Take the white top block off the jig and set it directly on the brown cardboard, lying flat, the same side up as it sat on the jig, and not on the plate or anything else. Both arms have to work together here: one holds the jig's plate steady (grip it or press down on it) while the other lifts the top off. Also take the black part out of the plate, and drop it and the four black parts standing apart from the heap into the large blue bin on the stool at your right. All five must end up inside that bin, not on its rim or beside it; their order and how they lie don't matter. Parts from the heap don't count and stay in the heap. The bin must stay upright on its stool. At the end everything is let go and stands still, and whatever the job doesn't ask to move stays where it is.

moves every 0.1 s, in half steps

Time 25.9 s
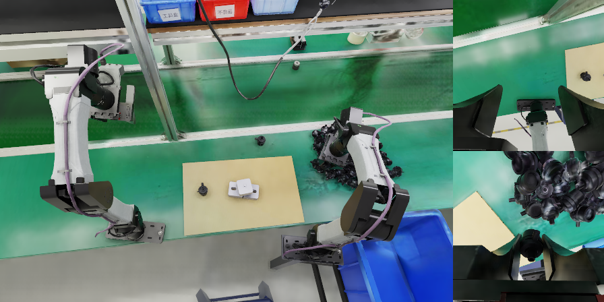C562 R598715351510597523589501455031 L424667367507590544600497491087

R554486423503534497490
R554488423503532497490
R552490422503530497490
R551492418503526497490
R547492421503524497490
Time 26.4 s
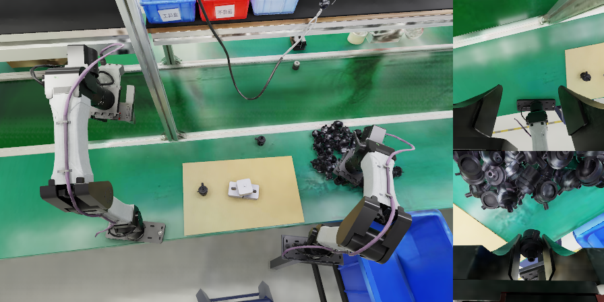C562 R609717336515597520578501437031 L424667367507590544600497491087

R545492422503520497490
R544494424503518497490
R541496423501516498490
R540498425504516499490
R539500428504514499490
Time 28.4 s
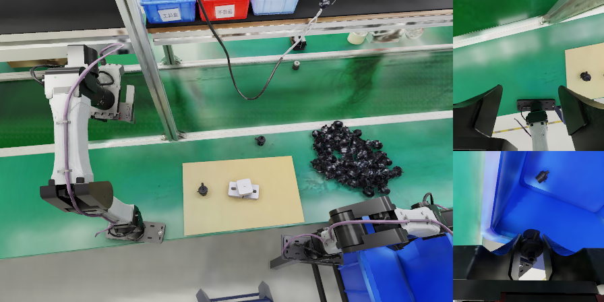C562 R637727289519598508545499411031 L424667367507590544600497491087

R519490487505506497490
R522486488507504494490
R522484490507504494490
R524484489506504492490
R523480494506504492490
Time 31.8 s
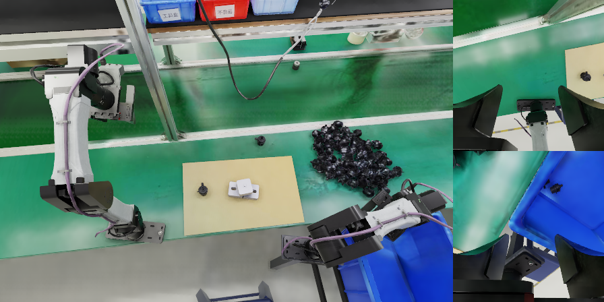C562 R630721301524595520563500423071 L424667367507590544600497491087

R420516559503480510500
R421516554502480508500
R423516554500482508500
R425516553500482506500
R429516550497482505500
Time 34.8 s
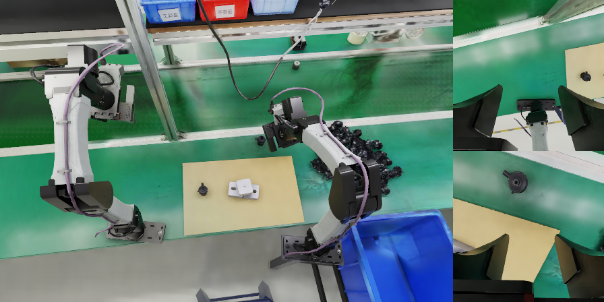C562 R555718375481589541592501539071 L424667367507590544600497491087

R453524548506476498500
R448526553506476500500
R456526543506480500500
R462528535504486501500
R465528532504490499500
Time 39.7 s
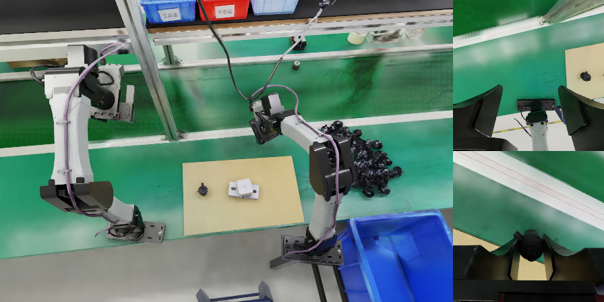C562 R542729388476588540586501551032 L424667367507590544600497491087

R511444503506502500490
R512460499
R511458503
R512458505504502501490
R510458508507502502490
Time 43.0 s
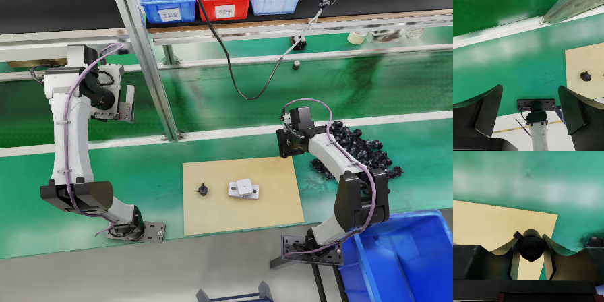C562 R564722367488590542598504520032 L424667367507590544600497491087

R562498436496536501490
R561500434494534500490
R563506425492534500490
R563508419490534501490
R562510415488534501490
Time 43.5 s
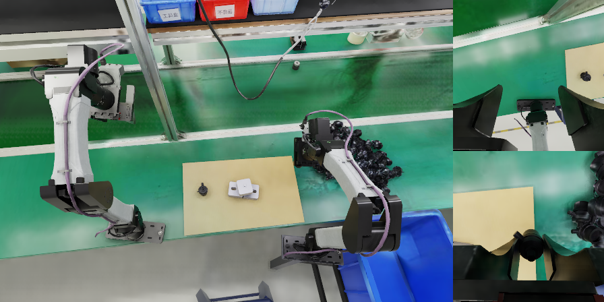C562 R576721356496590544600505499032 L424667367507590544600497491087

R563508417488534501490
R561512417485534500490
R560514414485534500490
R557514412484532502490
R557514410484532502490
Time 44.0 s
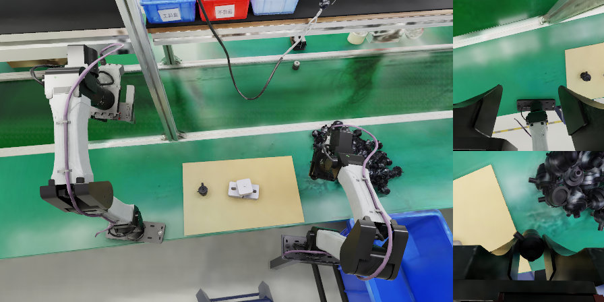C562 R588720345504591542597506479032 L424667367507590544600497491087

R555514413484530502490
R549516412485528504490
R547518411485526504490
R545518411485524506490
R543516412485522506490
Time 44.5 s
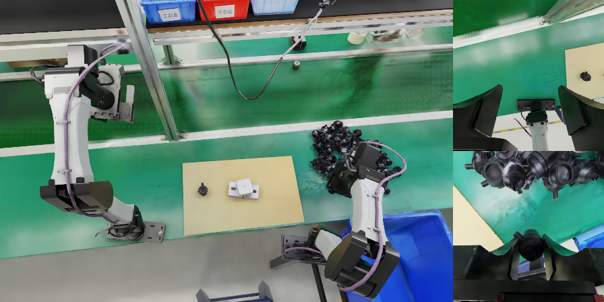C562 R603720332515592537589504454032 L424667367507590544600497491087

R539516415486520508490
R534516418486518510490
R531518421489518511490
R529518424489516513490
R528518426491516513490
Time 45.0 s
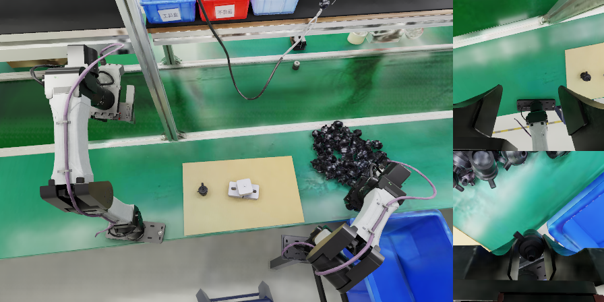C562 R618721315522594527574502433032 L424667367507590544600497491087

R528518428491516513490
R529518432491516513490
R530518436492516515490
R535514439495516514490
R541508444497516511490
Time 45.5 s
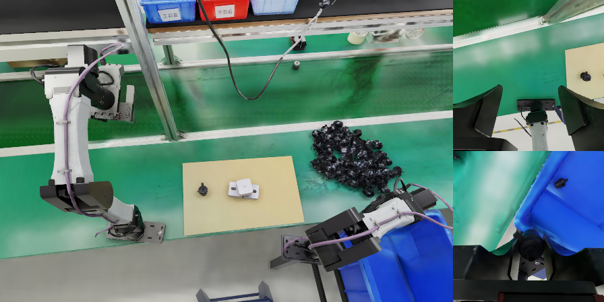C562 R627724300522596517559500420032 L424667367507590544600497491087

R546502448498516507490
R532500471499508504490
R531500477501506504490
R531502477501508502490
R536502474501510502490
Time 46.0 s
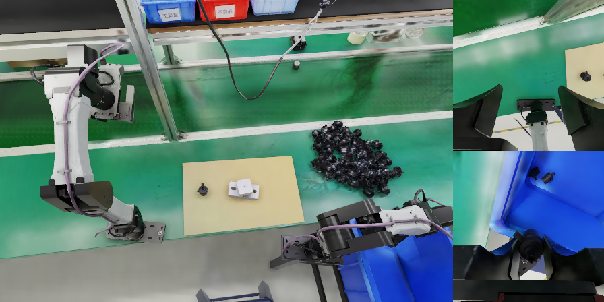C562 R634724291522597512549500413032 L424667367507590544600497491087

R530502482501508502490
R525500487501504502490
R524500489501504502490
R522500488501504502490
R520502489501504502490
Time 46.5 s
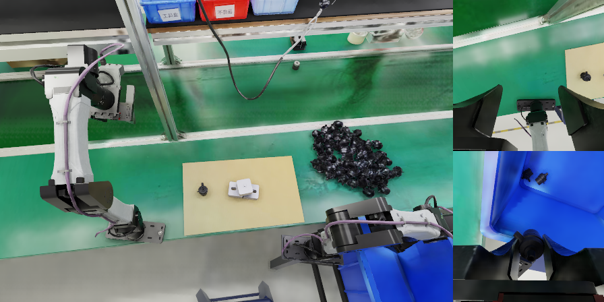C562 R638724288522597510544500410032 L424667367507590544600497491087

R518502489501504502490
R516502491
R518502491500504500490
R515502494
R510502497501500502540
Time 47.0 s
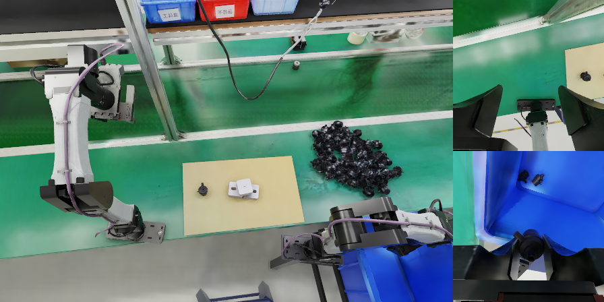C562 R640725286523597510541500409034 L424667367507590544600497491087

R508502500501498502540
R506502500501498502534
R504502501
R504502501
hold
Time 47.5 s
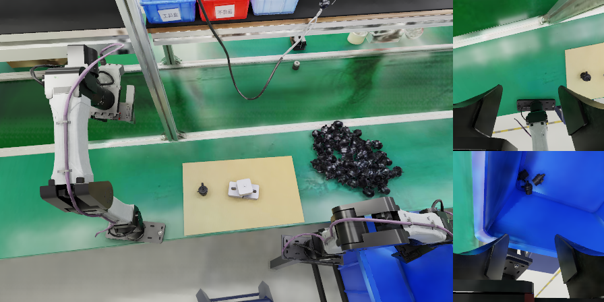C562 R641725285522597510541500409071 L424667367507590544600497491087

hold
hold
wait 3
R481496522500492500500
R464492543500484500500
R448490562501478502500
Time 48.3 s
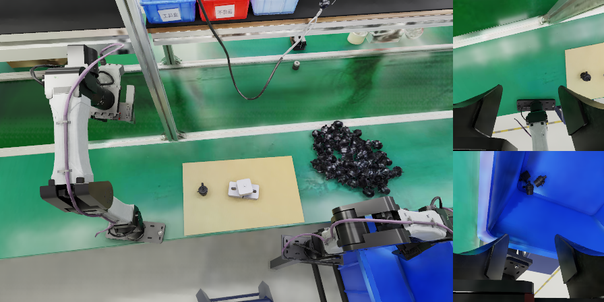C562 R641724289523597511547499412071 L424667367507590544600497491087

R431488568499476502500
R418494563497480505500
R410500557494482510500
R408500552494484510500
R411500545492484508500
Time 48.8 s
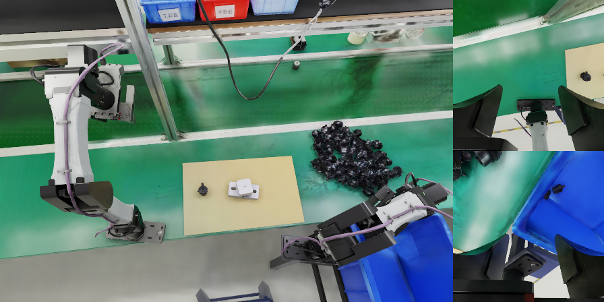C562 R631720305522596518564500423071 L424667367507590544600497491087

R409500539489484507500
R410502534489484507500
R411502530489486505500
R413504523489486505500
R413502521488486503500
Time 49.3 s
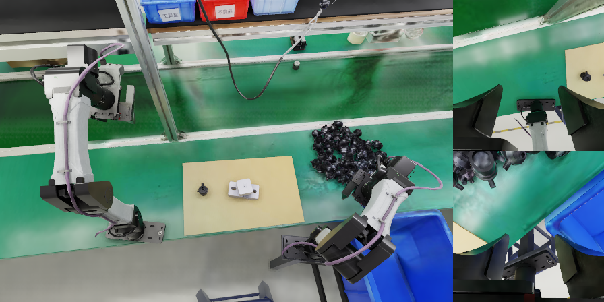C562 R616718318516596521578500438071 L424667367507590544600497491087

R414502519488486503500
R415500516488486501500
R419498515489486499500
R423494514491486498500
R426492518493486496500
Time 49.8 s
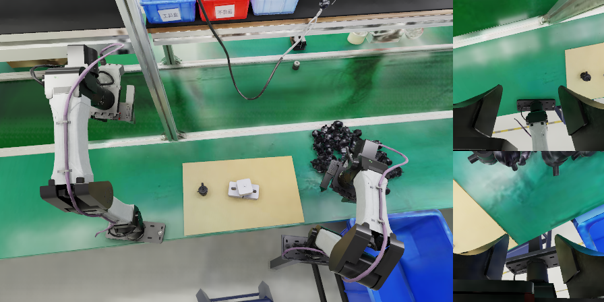C562 R600718326510597520588501453071 L424667367507590544600497491087

R428490517493486496500
R428492517493484496500
R427494513491484496500
R426496511492484494500
R425494508492484494500
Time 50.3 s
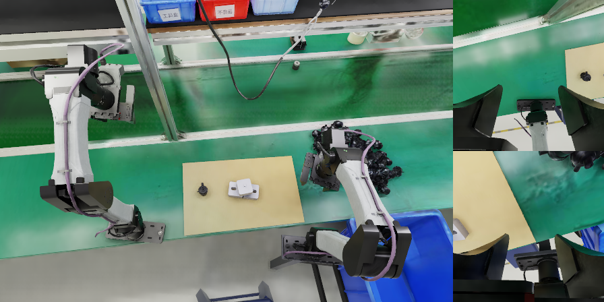C562 R582716333505598521596501473071 L424667367507590544600497491087

R427496505494484493500
R428496503494484493500
R430496502494484493500
R430496500494482493500
R429498498496482493500
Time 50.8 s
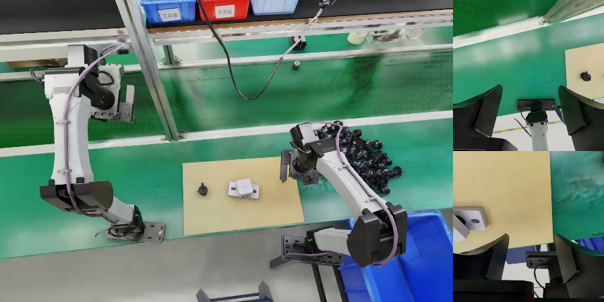C562 R564715336501598521600501491071 L424667367507590544600497491087

R428498494495482491500
R428500492495482491500
R428498492495482491500
R431500490497482490500
R430500486497482490500
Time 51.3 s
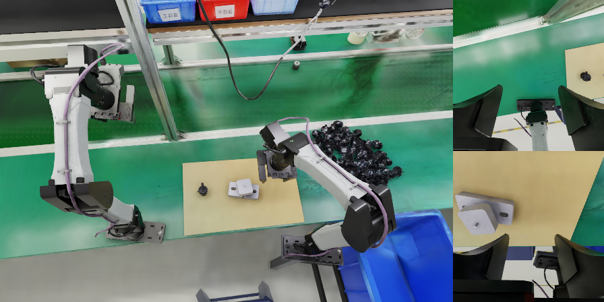C562 R546715337497598519600501510071 L424667367507590544600497491087

R431500483497482490500
R432500485498482492500
R432502485497482490500
R432502485497482490500
R429502484497480490500
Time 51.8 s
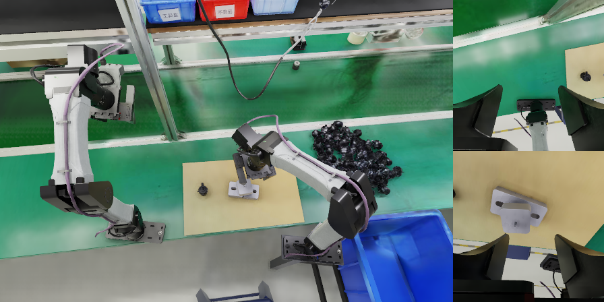C562 R530715337494598518597501525071 L424667367507590544600497491087

R431502483497480490500
R433502483497480490500
R433504483497478490500
R433506481497478490500
R432506479495476491500
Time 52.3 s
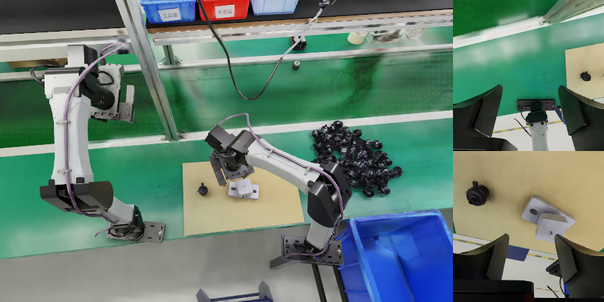C562 R510715336490598517591502541071 L424667367507590544600497491087

R434506478495476489500
R434510478495474489500
R436516476495474489500
R464516474495480489500
R472522474495484489500
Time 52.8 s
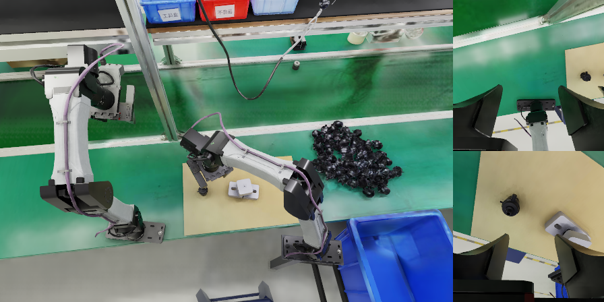C562 R495716336488598517585501553071 L424667367507590544600497491087

R477524477495486489500
R470526479495488491500
R479526477495490489500
R487526476495492489500
R492524479495494491500
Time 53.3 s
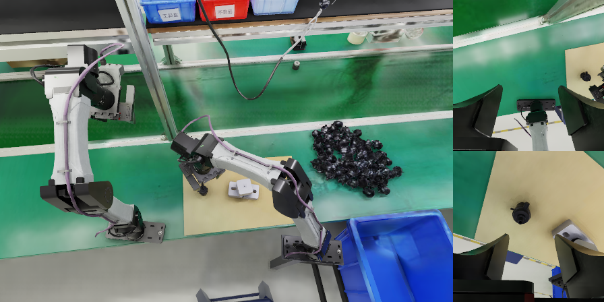C562 R488719336488598516582500557071 L424667367507590544600497491087

R493524481495496491500
R492524479495496491500
R490522480496496493500
R494522479496498493500
R492522479496498493500
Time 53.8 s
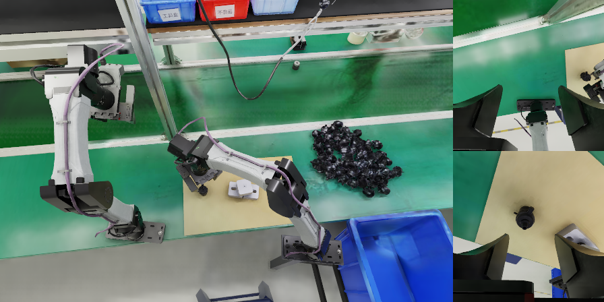C562 R486722335489598515581500558071 L424667367507590544600497491087

R493520481497498495500
R495518483497498495500
R499514482497500495500
R499512482
R500512484
R500512484
R500512484
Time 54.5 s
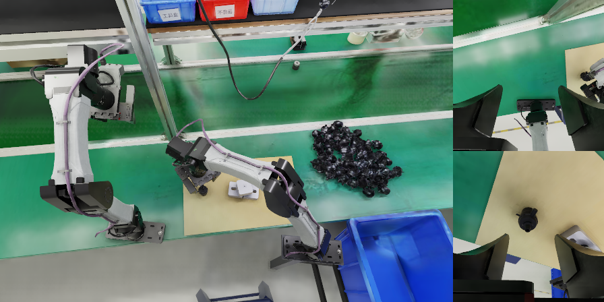C562 R485723334490599514581499559071 L424667367507590544600497491087

R501506489
R505502495
R506500498
R506500498
R506500498
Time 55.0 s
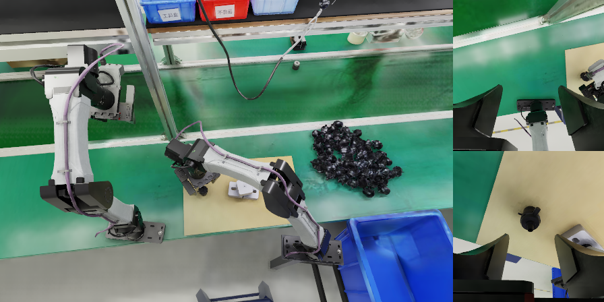C562 R485724333491599514581499559071 L424667367507590544600497491087

hold
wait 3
R495526497
R490550494502498501500
R490566492
R492576492
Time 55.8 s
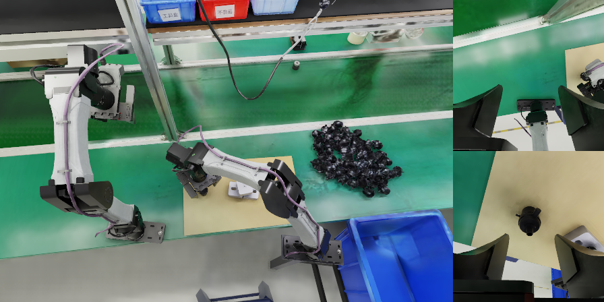C562 R486729331494599512581498559071 L424667367507590544600497491087

R488568501502500501500
R490562509
R490544509501500504496
R497530505
R497516505501500502460
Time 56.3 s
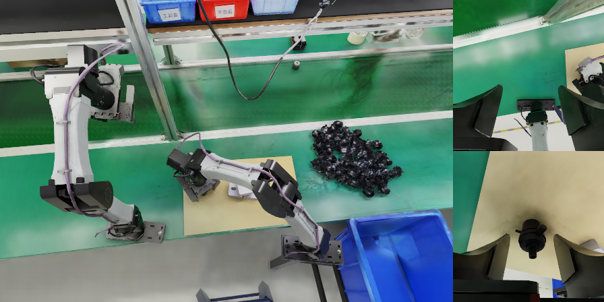C562 R486737331494599512581498559060 L424667367507590544600497491087

R499514504502500501460
R499512504502500501460
R499512504502500501467
R499512504502500501468
R501510504501500502468
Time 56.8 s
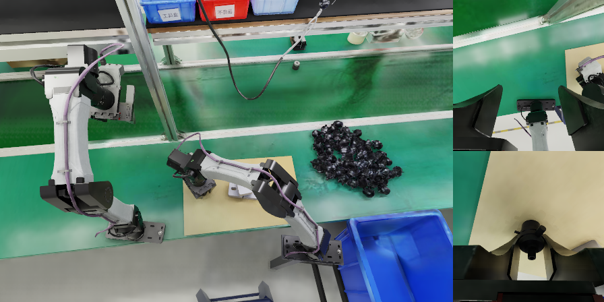C562 R486737331494599512581498559033 L424667367507590544600497491087

R503470497
R506430492
R501408496
R494386500504500507490
R492402500505500509490
R503428495503500505490
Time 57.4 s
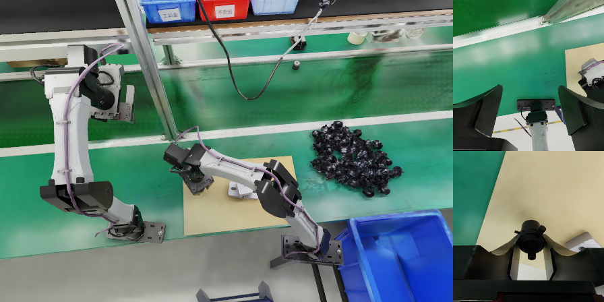C562 R484730332493599513581498559033 L424667367507590544600497491087

R508444492
R505446495
R501446496504498507490
R499446496504498507490
R497450497504500507490
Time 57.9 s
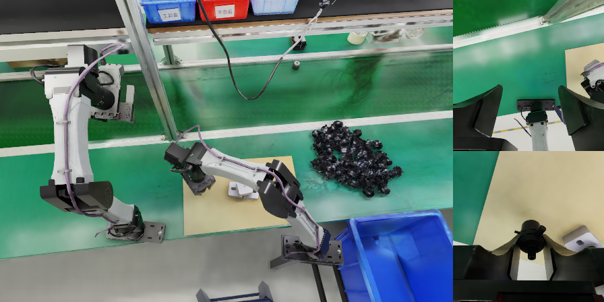C562 R485726331493599512581498559033 L424667367507590544600497491087

R496462499503500505490
R498482499
hold
R501508498
R500508500
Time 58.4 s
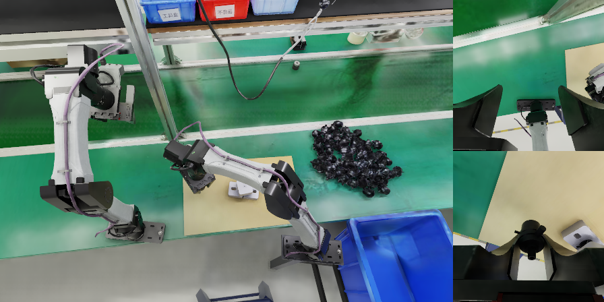C562 R485722331491599514581499559033 L424667367507590544600497491087

R500508500
R499508502
R499508502
R499508502
R499508502
R499508502
R499508502
R499508502
R501506502
R499506502
R499506502
R499506502
R501506502
R519486503500506500490
R540466504500514500490
R562450506502522499490
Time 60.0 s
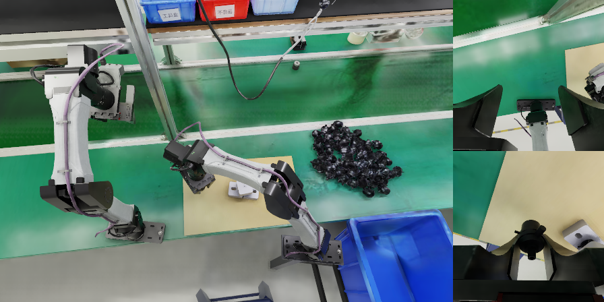C562 R485722331492599513582499557033 L424667367507590544600497491087

R582434505502526499490
R598424509504530501490
R604426511505532503490
R612446507504532499490
R611462505503532497490
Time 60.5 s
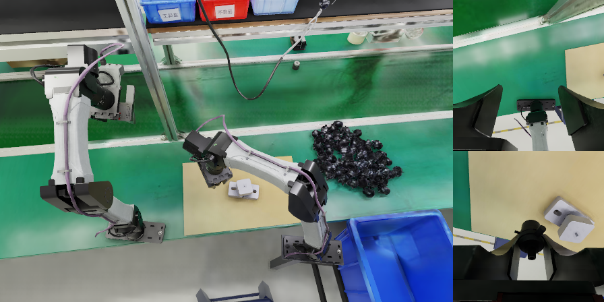C562 R499713332493599515590500544033 L424667367507590544600497491087

R613476505503530497490
R611482505504528499490
R607484506506528500490
R600482510509528502490
R594484512509528504490
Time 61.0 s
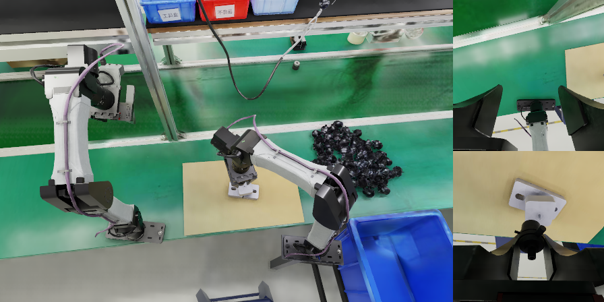C562 R521712332500599514597496526033 L424667367507590544600497491087

R595486514509528504490
R597488513509526504490
R596490511509526504490
R596492510509526502490
R595494508509524502490
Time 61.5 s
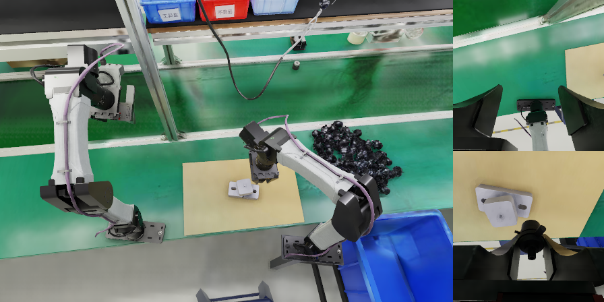C562 R539711335502599515600497506033 L424667367507590544600497491087

R597494507509524502490
R599494505508522500490
R598494501510520499490
R596498497508520500490
R599500492508520498490
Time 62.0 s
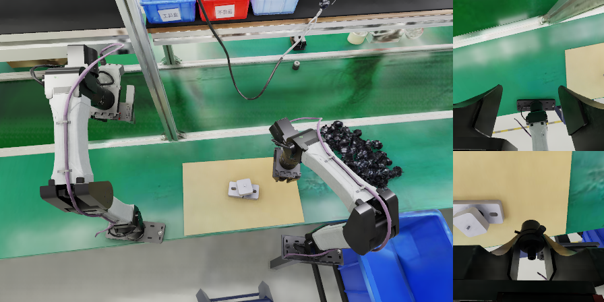C562 R555711336504599516599497489033 L424667367507590544600497491087

R599502490508520498490
R595502485508520498490
R592504481508520498490
R592504480508520498490
R591506476506520498490
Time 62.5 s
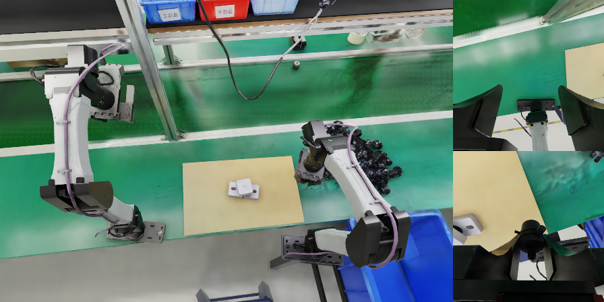C562 R576712334509598516594496467033 L424667367507590544600497491087

R588508472506518498490
R585510469506518498490
R579510464508518500490
R577510463508518500490
R574512459509516502490
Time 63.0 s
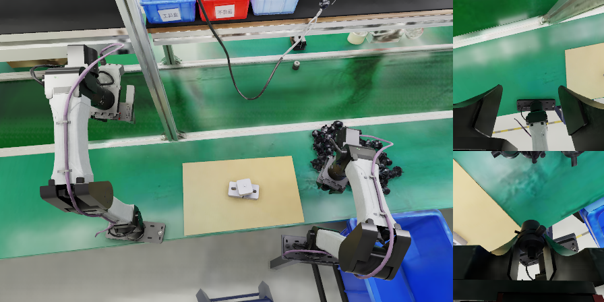C562 R594714328514598514585495448033 L424667367507590544600497491087

R572514458509516502490
R567516457509514502490
R565516456508514500490
R563516456510512499490
R562516454510512499490
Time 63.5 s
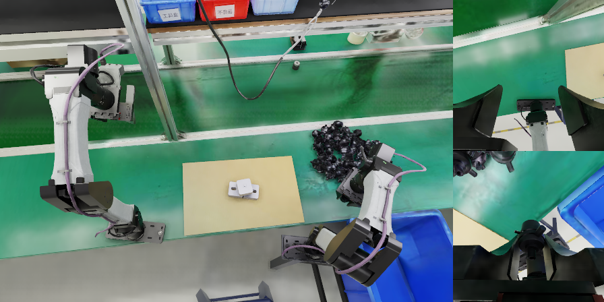C562 R610717318516598511574495433033 L424667367507590544600497491087

R560516453510512499490
R558516453510512499490
R557518451510512497490
R555520450510512497490
R554524448508510498490
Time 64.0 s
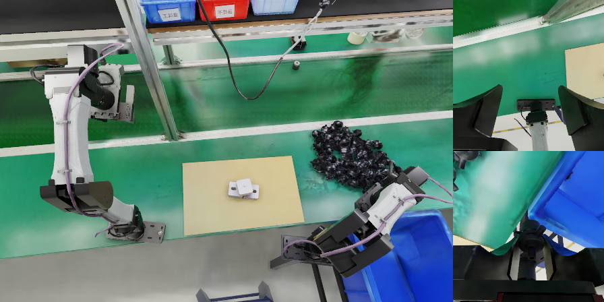C562 R623718307519598510560496420033 L424667367507590544600497491087

R553528449508510500490
R552528447508510500490
R552528447508510498490
R534520466508502498490
R532516473509502495490
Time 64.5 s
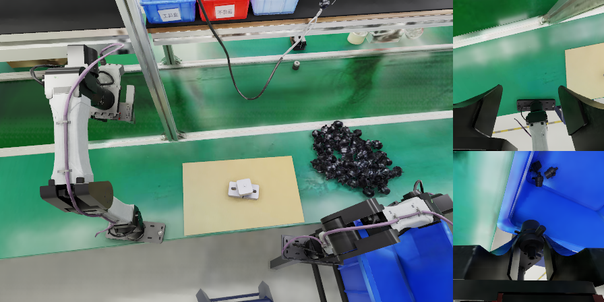C562 R632722295519598507549497413033 L424667367507590544600497491087

R529514476509502495490
R532514473509504495490
R526510481507502496490
R525506487507500494490
R526502489508500492490
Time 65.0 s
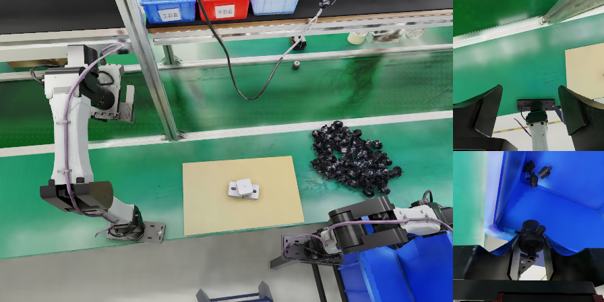C562 R636726290518598507545498411033 L424667367507590544600497491087

R526500489508502492490
R527498491508502492490
R526496495508500492490
R526496495508500492490
R525496493508500492490
